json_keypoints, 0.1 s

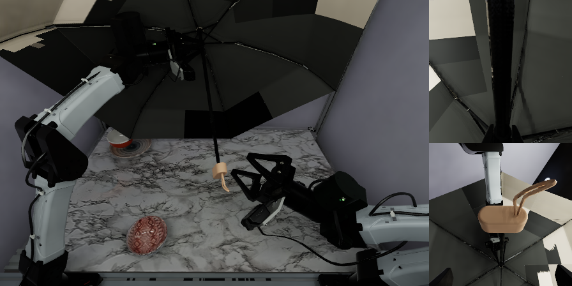R 140 -67 345, 32 88 36, -37 -23 90, 94. L 460 38 502, 28 -95 9, 40 3 -92, 17. Camera -166 5 668, 77 -2 -64, 0 -100 2
{"right": {"points": [102.0, -172.0, 302.2, 161.4, -53.5, 293.7, 119.4, -79.9, 396.4]}, "left": {"points": [426.2, 153.0, 491.4, 467.8, 39.1, 485.4, 453.0, 37.9, 519.3]}}

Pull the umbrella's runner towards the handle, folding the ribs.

{"right": {"points": [101.7, -171.0, 301.8, 161.0, -52.4, 292.0, 119.2, -78.3, 395.5]}, "left": {"points": [424.8, 152.3, 492.6, 462.5, 38.0, 495.1, 454.4, 37.5, 513.4]}}
